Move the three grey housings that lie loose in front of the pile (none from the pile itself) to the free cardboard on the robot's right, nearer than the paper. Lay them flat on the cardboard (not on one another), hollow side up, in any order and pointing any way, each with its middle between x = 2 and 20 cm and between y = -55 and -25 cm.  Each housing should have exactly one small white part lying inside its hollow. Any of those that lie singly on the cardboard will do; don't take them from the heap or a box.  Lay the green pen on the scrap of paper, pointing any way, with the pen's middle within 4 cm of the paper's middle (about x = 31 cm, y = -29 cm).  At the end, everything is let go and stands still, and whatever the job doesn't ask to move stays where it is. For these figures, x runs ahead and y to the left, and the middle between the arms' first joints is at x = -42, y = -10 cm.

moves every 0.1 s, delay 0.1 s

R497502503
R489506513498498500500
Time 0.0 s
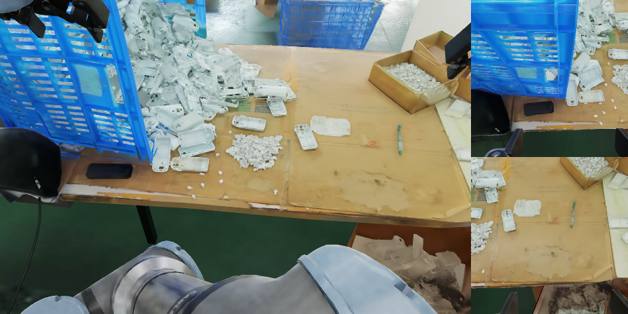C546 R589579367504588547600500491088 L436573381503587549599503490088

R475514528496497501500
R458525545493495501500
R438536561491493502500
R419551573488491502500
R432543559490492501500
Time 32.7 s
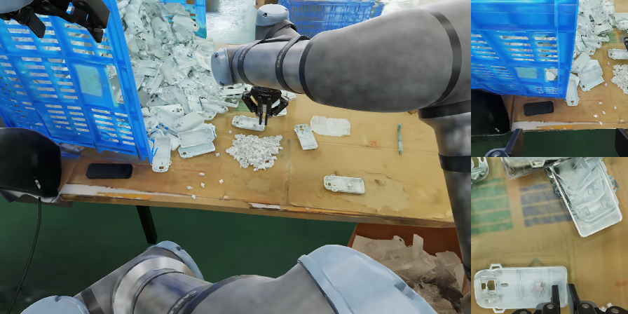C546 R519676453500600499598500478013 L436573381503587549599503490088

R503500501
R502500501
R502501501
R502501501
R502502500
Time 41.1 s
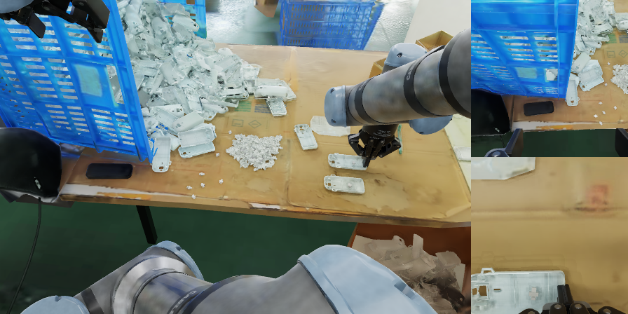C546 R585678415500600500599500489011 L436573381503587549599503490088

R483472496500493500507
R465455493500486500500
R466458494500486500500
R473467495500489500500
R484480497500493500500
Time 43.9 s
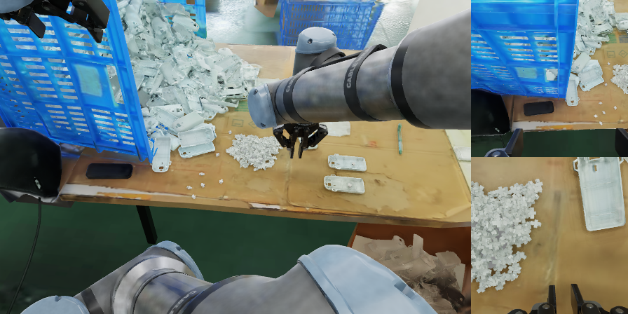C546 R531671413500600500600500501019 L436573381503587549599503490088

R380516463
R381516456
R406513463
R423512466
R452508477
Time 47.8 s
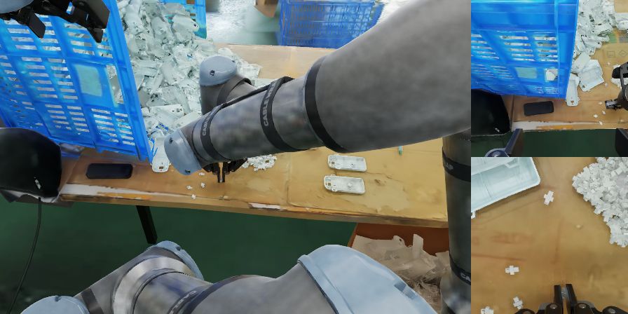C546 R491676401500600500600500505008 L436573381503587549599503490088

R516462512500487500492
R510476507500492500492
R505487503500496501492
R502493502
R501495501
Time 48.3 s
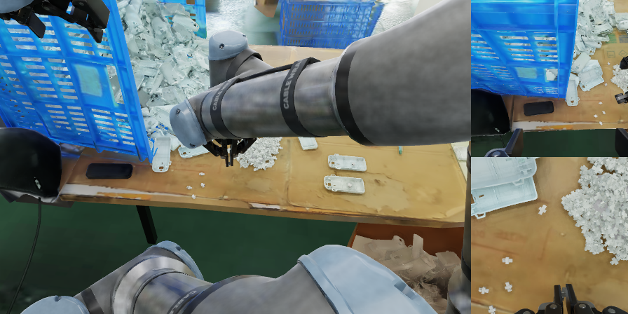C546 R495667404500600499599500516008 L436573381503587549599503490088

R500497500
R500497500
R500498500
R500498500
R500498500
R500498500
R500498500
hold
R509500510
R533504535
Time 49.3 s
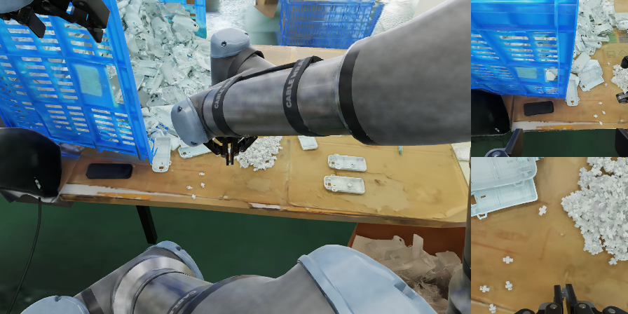C546 R495666405500600499599500516008 L436573381503587549599503490088

R570509568
R610516596
R598515582
R621519586
R591515560
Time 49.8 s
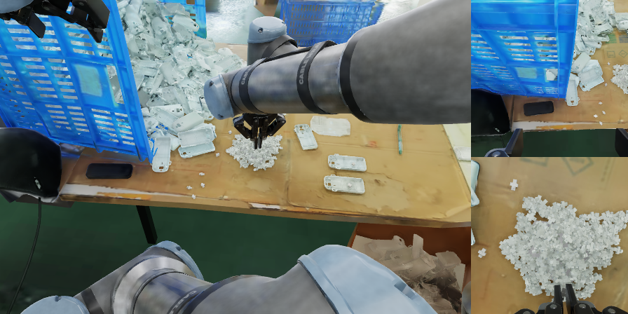C546 R516668423499600500599501516008 L436573381503587549599503490088

R601516558
R589515547
R567512533
R545509521
R525506511
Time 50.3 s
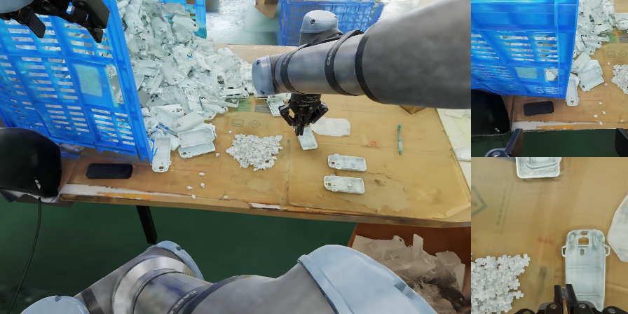C546 R546672439499600500599501516008 L436573381503587549599503490088

R512504505
R506503502
R502503501
R501503500
R500502500
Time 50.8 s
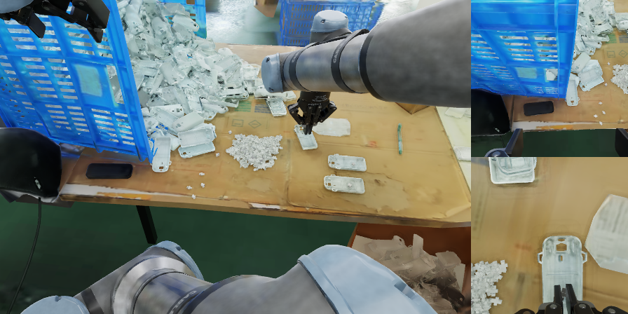C546 R549673440499600500599501516008 L436573381503587549599503490088

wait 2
R499507500
R499513500
R500518501
R500519501
R500515500
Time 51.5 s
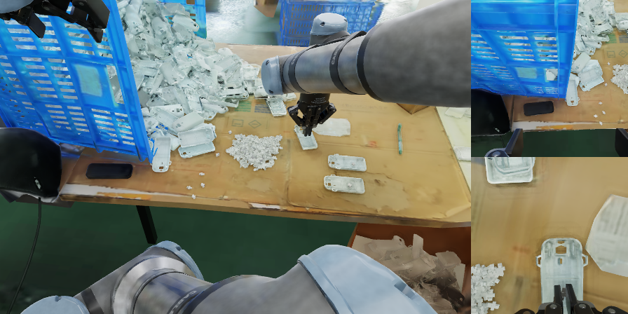C546 R549676441499600500599501516008 L436573381503587549599503490088

R500510499
R500506499500500499514
R500503499500500499505
R500495499500500499505
R499488499500500500505
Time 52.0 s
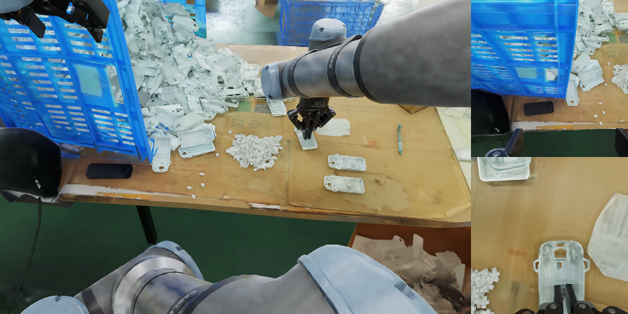C546 R549678441500600500599500516014 L436573381503587549599503490088

R509480491
R519471484
R519478484
R517488485
R511497490
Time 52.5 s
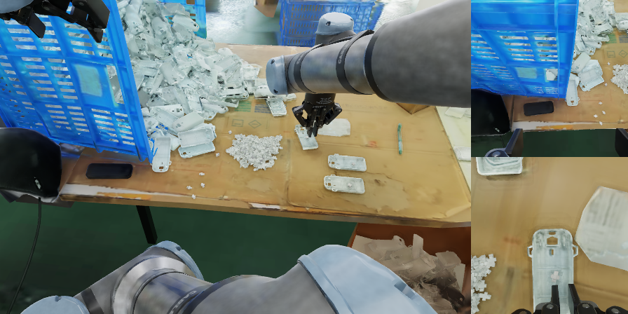C546 R553673438500600500599500516013 L436573381503587549599503490088

R506503493
R503506496
R502506497
R501507498
R501507498
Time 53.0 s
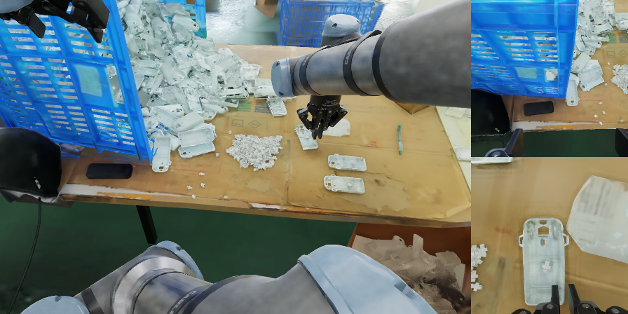C546 R555674436500600500599500516013 L436573381503587549599503490088

R501507498
R500506498
R500506498
R500505498
R500505499
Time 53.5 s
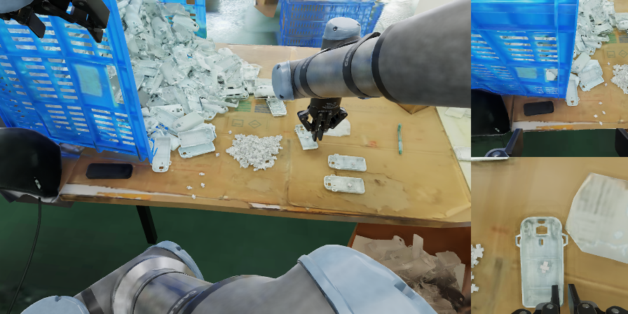C546 R555675436500600500599500516013 L436573381503587549599503490088

R499505499
R499505499
R499506499
R499506499
R499506499
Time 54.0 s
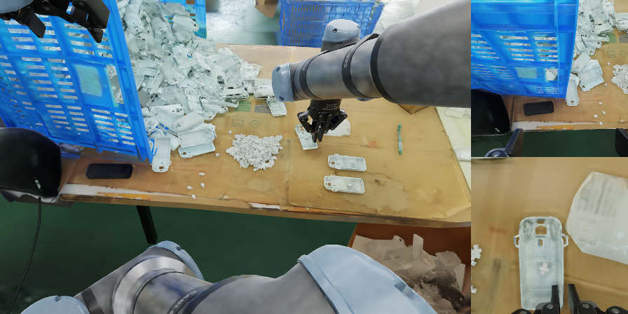C546 R555676436500600500599500516013 L436573381503587549599503490088

R499506499
R499505499
R499505499
R499505499
R499504498
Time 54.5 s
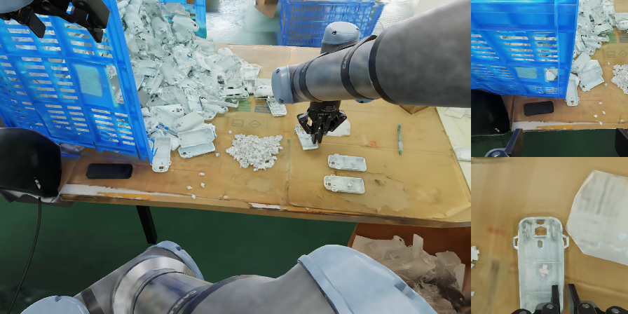C546 R555677436500600500599500516013 L436573381503587549599503490088

R499503498
R499502498
R499502499
R499501499
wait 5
R499501499500500500487
R499501500500500500487
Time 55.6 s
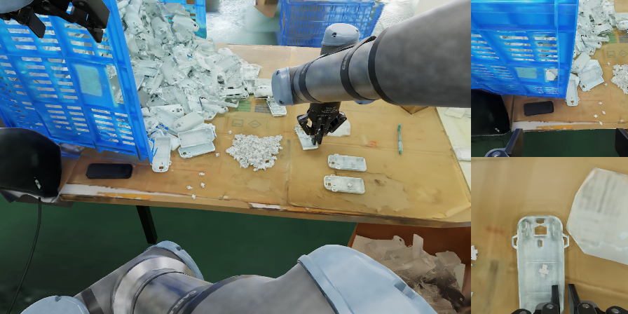C546 R555678436500600500599500516013 L436573381503587549599503490088

R499501500500500500487
hold
hold
hold
hold
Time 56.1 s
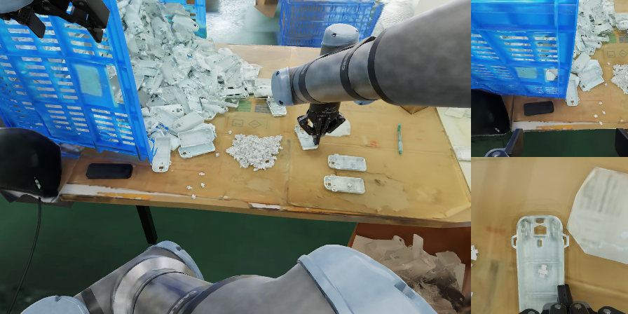C546 R555678436500600500599500516002 L436573381503587549599503490088

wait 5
R500493500
R500486500
R511466491500508500499
R522446483500517500499
R521450485501516500499
R519462487501513500499
R512477492501508500499
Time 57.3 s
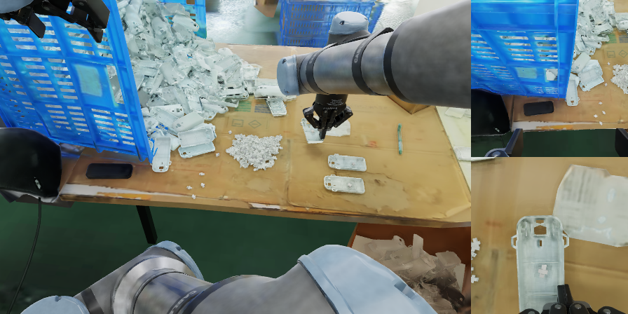C546 R558669433500600499600500507002 L436573381503587549599503490088

R507487496500504500499
R504493498
R503495499
R502496500
R501496501
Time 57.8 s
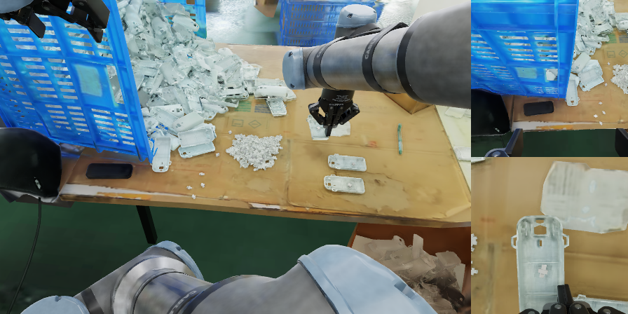C546 R560666431500600499600500502002 L436573381503587549599503490088

R501496501
R501496502
R501496501
R501497501
R501497501
R501498501
R501498501
R501498501
R501498501
R501498501
R501498501
hold
R512501494501501500499
R540507478501503500499
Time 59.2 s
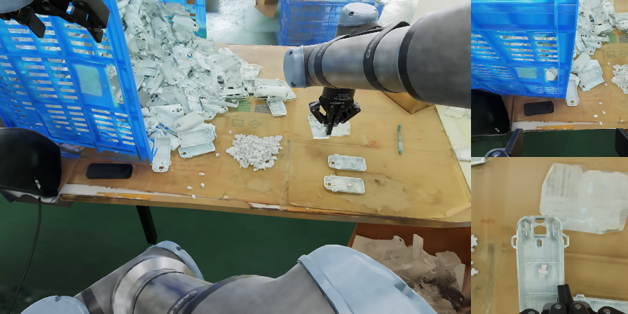C546 R561665431500600499600500501002 L436573381503587549599503490088

R577516454500506500499
R609525426500508500499
R594522434500507500499
R601525418500508500499
R592524414500507500499
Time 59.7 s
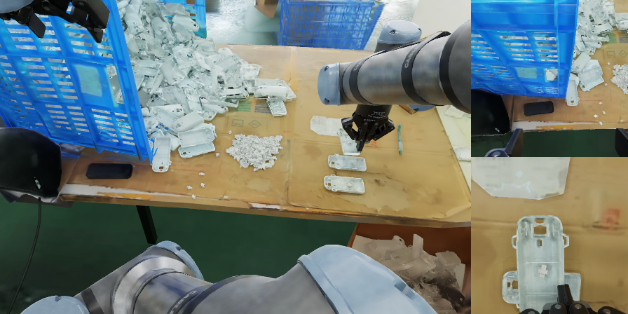C546 R585670415500600500600500495002 L436573381503587549599503490088

R570519430500506500499
R555516440500505500499
R533511460
R519507475
R510504486
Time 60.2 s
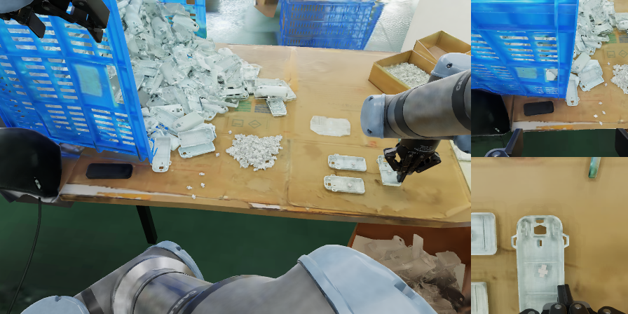C546 R602674398500600500599500490002 L436573381503587549599503490088

R505503493
R502502496
R501502498
R500502498
R500502498
